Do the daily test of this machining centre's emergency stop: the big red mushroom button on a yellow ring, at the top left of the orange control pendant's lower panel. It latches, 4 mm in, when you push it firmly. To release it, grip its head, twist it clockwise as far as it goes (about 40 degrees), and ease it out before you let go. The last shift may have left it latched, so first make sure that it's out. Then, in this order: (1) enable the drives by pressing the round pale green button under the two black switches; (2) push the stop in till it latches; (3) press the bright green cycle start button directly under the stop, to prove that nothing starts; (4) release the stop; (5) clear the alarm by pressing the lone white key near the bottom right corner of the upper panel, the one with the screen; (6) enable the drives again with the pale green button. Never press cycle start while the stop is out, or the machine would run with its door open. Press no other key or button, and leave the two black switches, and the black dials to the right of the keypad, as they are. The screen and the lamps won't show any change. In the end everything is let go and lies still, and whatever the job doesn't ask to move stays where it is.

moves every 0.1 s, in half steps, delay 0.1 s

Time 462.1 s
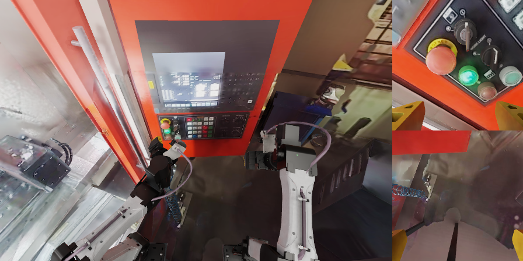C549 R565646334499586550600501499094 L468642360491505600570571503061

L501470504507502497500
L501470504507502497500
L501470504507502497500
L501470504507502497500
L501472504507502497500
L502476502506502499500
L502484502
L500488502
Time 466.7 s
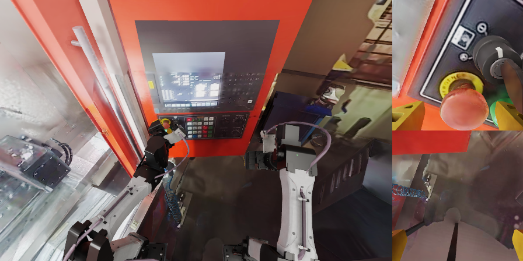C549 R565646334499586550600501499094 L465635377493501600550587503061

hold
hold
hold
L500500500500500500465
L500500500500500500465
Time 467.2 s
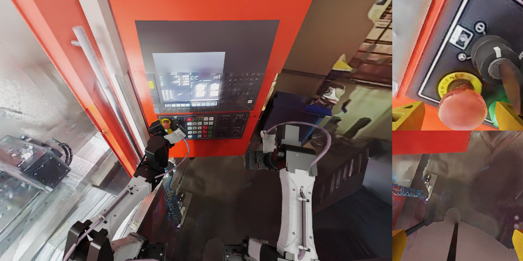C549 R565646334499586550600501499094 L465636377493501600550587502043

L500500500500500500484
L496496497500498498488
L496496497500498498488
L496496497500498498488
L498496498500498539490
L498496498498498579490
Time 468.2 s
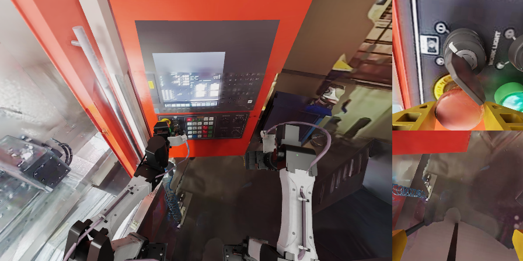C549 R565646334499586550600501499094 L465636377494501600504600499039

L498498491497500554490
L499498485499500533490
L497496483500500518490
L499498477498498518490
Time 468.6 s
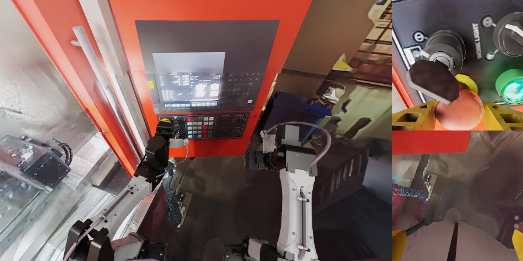C549 R565646334499586550600501499094 L465636377495501600482598499039

L498498471498498518490
L496498469500498518490
L496498469501498516490
L496498471501498516490
L500500500500500500490
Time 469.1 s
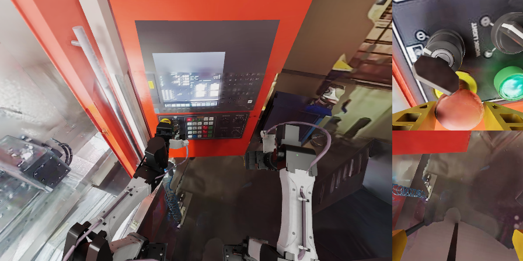C549 R565646334499586550600501499094 L465636376495501600482598498039

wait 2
L503498496
L503500496500500500516
L503498495500500500516
L502498492500500500511
L500498488
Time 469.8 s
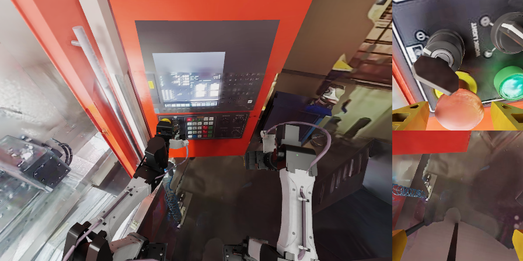C549 R565646334499586550600501499094 L465636376495501600482598498053

L502496462
L501494437500498498500
L506520424501498484500
L505556427500496469500
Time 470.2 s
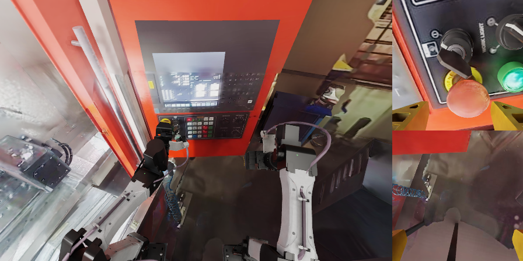C549 R565646334499586550600501499094 L466634371496499600483599500053

L502570453496494471500
L508584469492494470500
L514584474497494467500
L522596472496496462500
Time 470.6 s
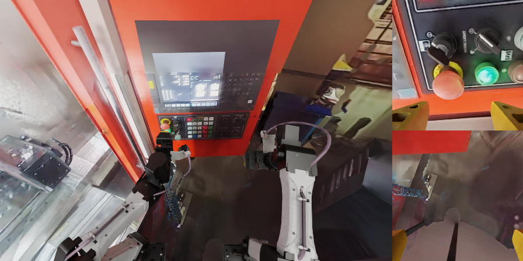C549 R565646334499586550600501499094 L468641364496498600496600502053

L512582480493496474500
L518586492491496474500
L521580498494496470500
L527588499492498470500
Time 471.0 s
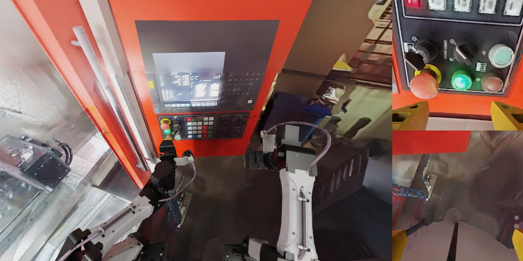C549 R565646334499586550600501499094 L472649362495496600511599504053

L519580498490496478500
L511560506493496474500
L505544513494496472500
L503538515494498472500
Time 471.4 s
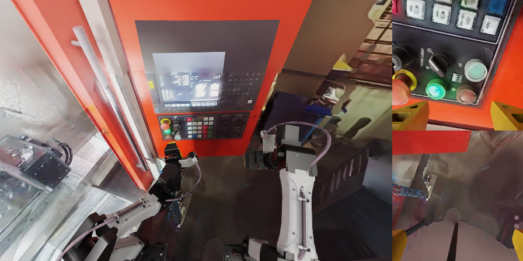C549 R565646334499586550600501499094 L477657364495498600524597503053

L501526515497498473500
L500512510501498478500
L498504512499498477500
L497498514499498473500
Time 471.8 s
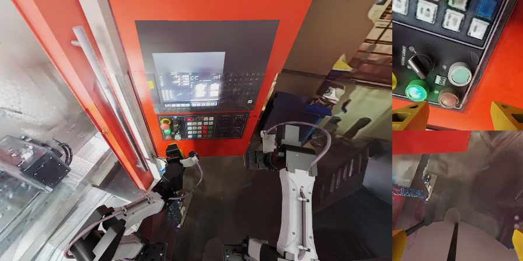C549 R565646334499586550600501499094 L478661366494501600533594501053

L496496518500498469500
L498502518500500469500
L499504514499500477500
L501504506499502484500
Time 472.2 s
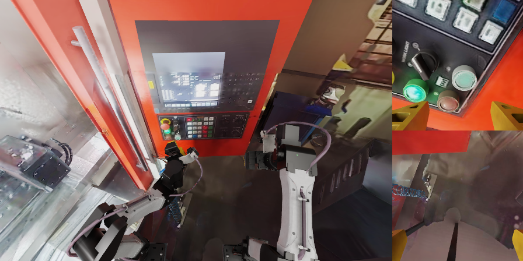C549 R565646334499586550600501499094 L477659368492501600544590503053

L500502502500502490500
L500506502497502493500
L500506502
L500504500
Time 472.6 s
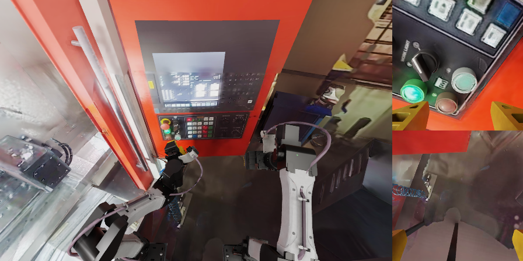C549 R565646334499586550600501499094 L478659369493501600548588503053

L498504500
hold
L498502512499500496460
L497500524499500496460
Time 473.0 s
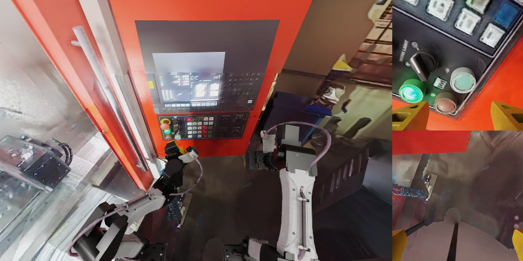C549 R565646334499586550600501499094 L478659369493501600548588502043

L499502535499500496467
L499504535498500498486
L500506529
L501502523
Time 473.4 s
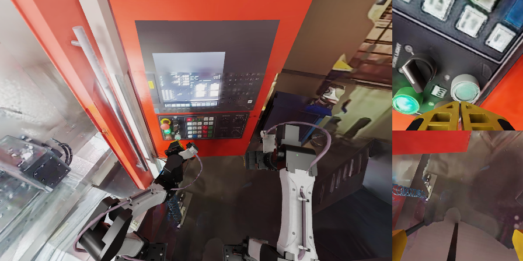C549 R565646334499586550600501499094 L477659374492501600548588503000

L502502521
L500502518
L500502518
L500502518
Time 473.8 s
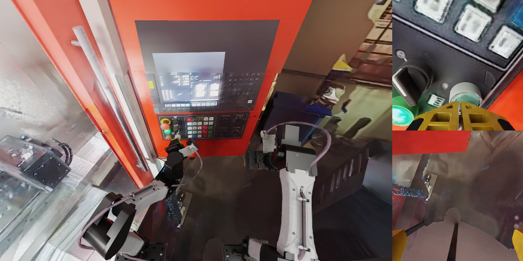C549 R565646334499586550600501499094 L477660377492502600548588502000

L500502518
L501502515
L500502510
L500502508
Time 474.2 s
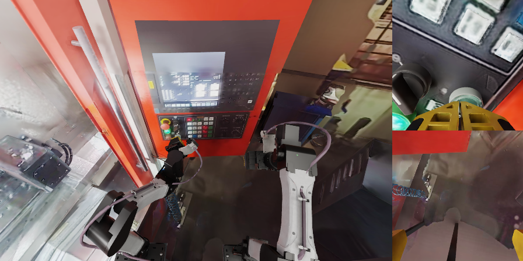C549 R565646334499586550600501499094 L477660379492502600548588503000

L500502508
L500502508
L500502508
L500502508
L500502508
L500502508
L503502478
L505502448
L502502449
L476476438
L448456434
L437422438
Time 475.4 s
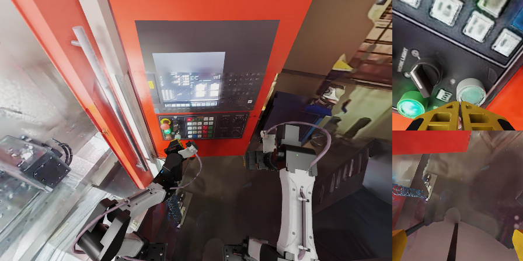C549 R565646334499586550600501499094 L476657372494502600548588501000

L438396452503500495500
L457396483503500495500
L479388502508504493500
L494424517506504493500
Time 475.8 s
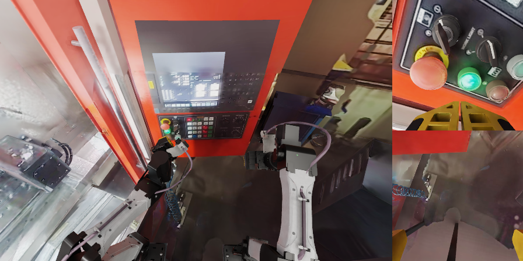C549 R565646334499586550600501499094 L467642366491503600547588501000

L497464524503504495500
L501498527
L503514525
L504506519
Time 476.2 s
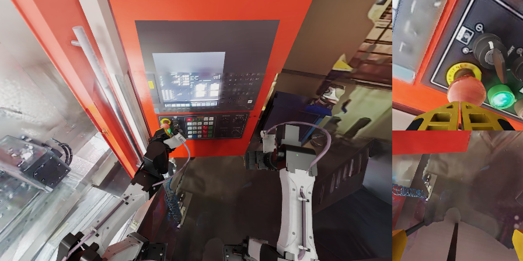C549 R565646334499586550600501499094 L466635370492501600548587503000

L501498516
L500494510
L500498510
L499498514
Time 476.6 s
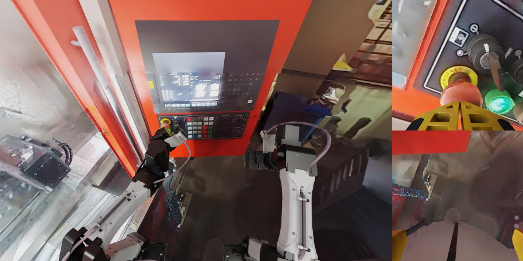C549 R565646334499586550600501499094 L466635372492502600548588502000

L499498516
L500498518
L500498520
L500498520
L499498516
L500500512
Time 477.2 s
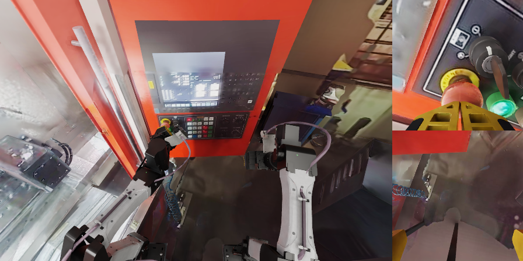C549 R565646334499586550600501499094 L466635373492502600548588502000

L500500512
L500500512
L500500512
L500500512
L500500512
L500500512
L501500486
L503500458
L500530459
L497562467
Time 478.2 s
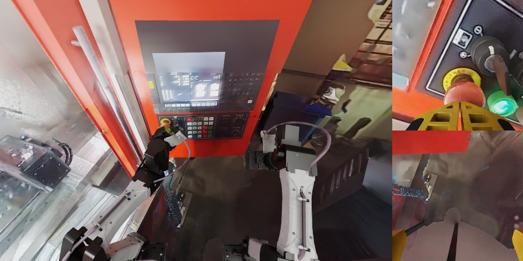C549 R565646334499586550600501499094 L466634371493500600549587503000

L497574485
L501586504489498502500
L501574515494498501500
L499572516492498500500
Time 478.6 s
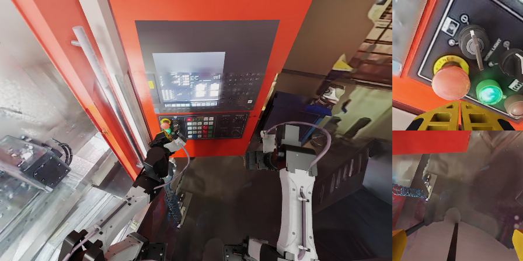C549 R565646334499586550600501499094 L466639370494497600550586506000

L498564520487500501500
L495542523492500500500
L495528525494500499500
L499520522
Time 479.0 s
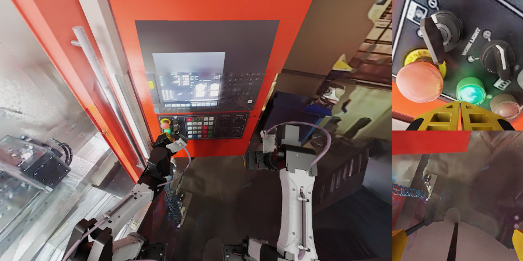C549 R565646334499586550600501499094 L466646374493500600549587503000

L500506520
L501496516
L501496516
L500500518
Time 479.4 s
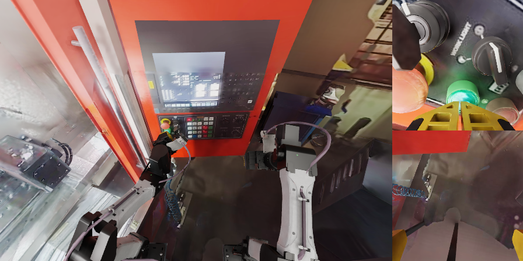C549 R565646334499586550600501499094 L466648377493502600548587502000

L498502518
L499502514
L500502510
L498502508
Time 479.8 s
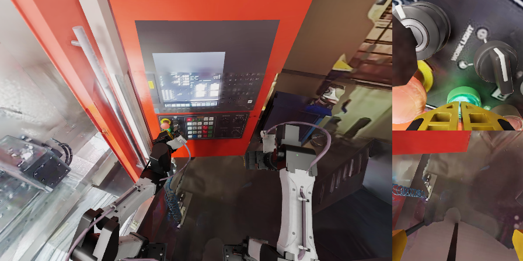C549 R565646334499586550600501499094 L466648378493502600548587502000

L498502508
L498502508
L500502508
L498502508
L498502508
L500502508
L501502478
L503502447
L502502433
L500486431
L498476438
L498462461
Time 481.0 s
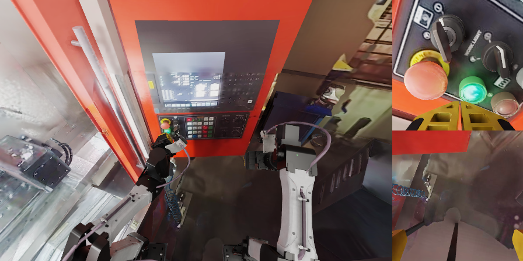C549 R565646334499586550600501499094 L466644370494501600549587502000

L496440481
L496442499503496496500
L497456504505498495500
L496480507
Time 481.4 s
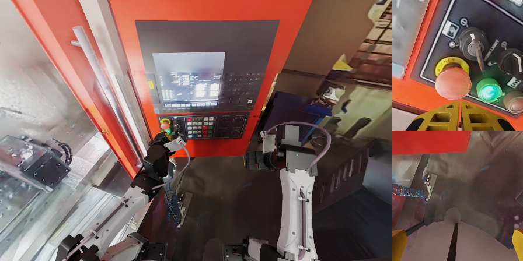C549 R565646334499586550600501499094 L466636368494501600549587502000

L498498508
L499504506
L495506503
L496504501
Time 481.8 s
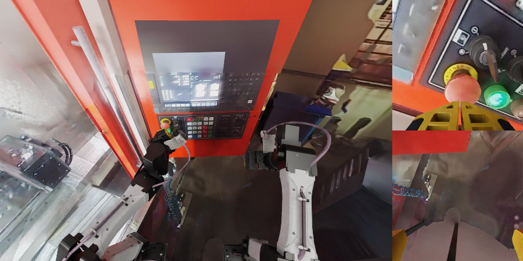C549 R565646334499586550600501499094 L467634369494501600549587502000

L496504501
L498504502
L498504502
L498504502
L496502499
L496502499
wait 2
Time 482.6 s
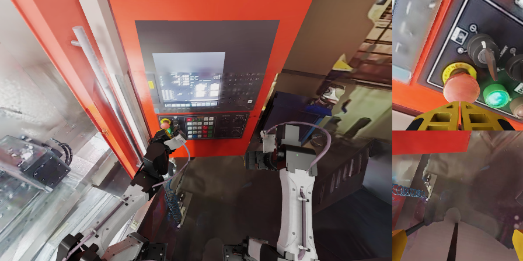C549 R565646334499586550600501499094 L467635369494501600549587502000

hold
hold
L498500512500498498540
L496500520500500498540
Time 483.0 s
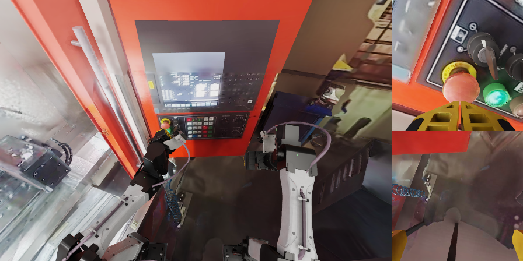C549 R565646334499586550600501499094 L466635369493502600549587502008

L496504520500500498540
L500504518500502498521
L504500519500502498512
L506498520
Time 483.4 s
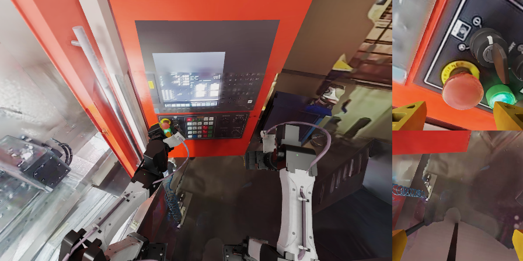C549 R565646334499586550600501499094 L465635372492502600549587502059

L504498519
L503500513
L505498513
L507500514
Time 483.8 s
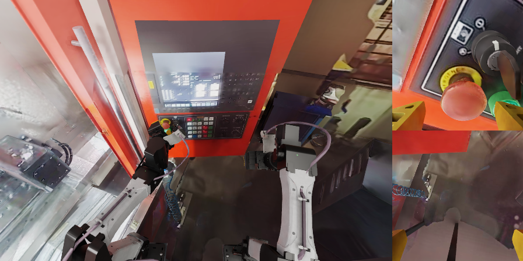C549 R565646334499586550600501499094 L465635375492503600550587502060

L508500512
L505500507
L503500505
L504498503
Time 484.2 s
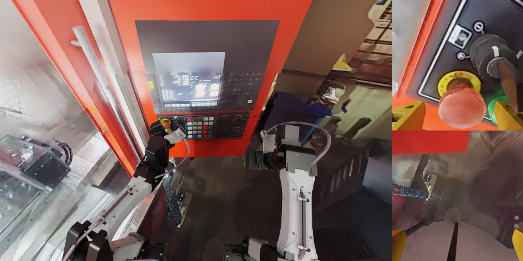C549 R565646334499586550600501499094 L465635376492503600550587502060

L504500503
L504500503
L504500503
L504500503
L504500503
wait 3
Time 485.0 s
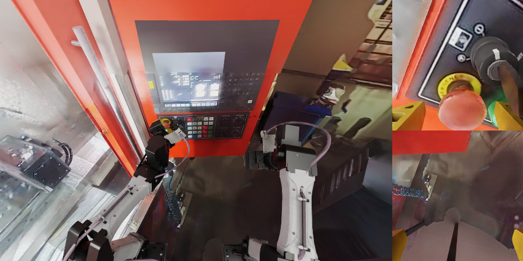C549 R565646334499586550600501499094 L466635377493502600550587502060

hold
L502500500502500500466
L500500500500500500466
L500502500500500502483
L496498497502498500488
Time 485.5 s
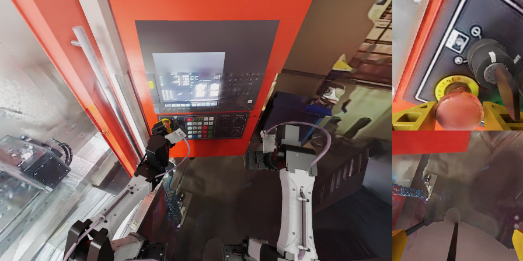C549 R565646334499586550600501499094 L466636377494503600550587501039

L496498497502498500488
L496498497502498500488
L496498497500498541490
L496498497497498581490
L496498497497498612490
L496498497496498626490
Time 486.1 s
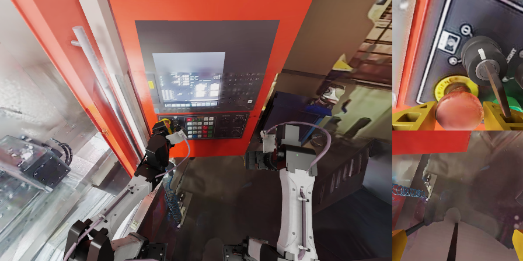C549 R565646334499586550600501499094 L466636377494502600533594500039

L496498497496500607490
L500500500500500500490
L500500500500500500490
L500500500501500494490
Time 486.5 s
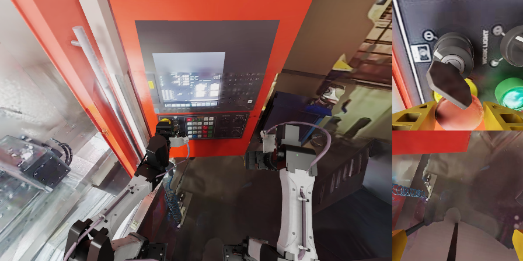C549 R565646334499586550600501499094 L466636377494502600498600498039

hold
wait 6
L500500500498500518490
L500500500499500533490
L500500500499500543490
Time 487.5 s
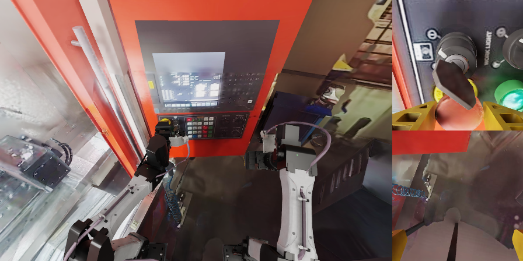C549 R565646334499586550600501499094 L466636377494502600498600498039

L500500500498500549490
L500500500497500542490
L500498500499500535490
L499498494499500524490
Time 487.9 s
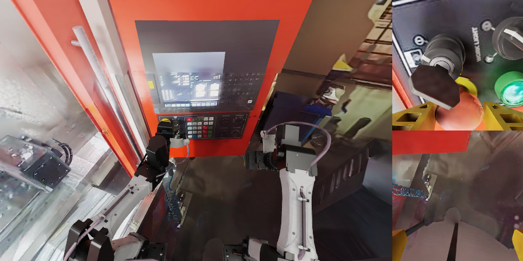C549 R565646334499586550600501499094 L465637377495502600482598497039

L501498486499500522490
L500498480499500522490
L499500475499500522490
L497498475499500522490
L497500473499500522490
L497500473499498522490
L496500471499498522490
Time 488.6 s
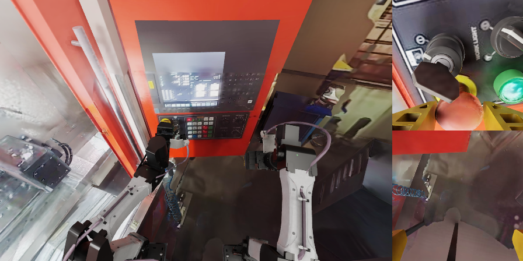C549 R565646334499586550600501499094 L465637376495502600482598497039

L496500471499498522490
L500500500500500500490
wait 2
L503500496
R496480509514500501460 L503500496500500502516
R490458516531500500460 L503500495500500502516
